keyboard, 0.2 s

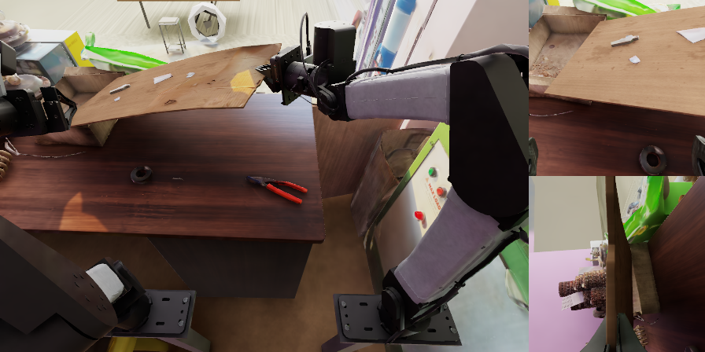R -7 308 541, -72 20 66, 16 98 -12, 4. L -396 284 377, -10 51 85, 99 -1 12, 97. Camera 543, -1 79 62, 100 1 0

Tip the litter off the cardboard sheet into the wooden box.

R> a5 s2 x4
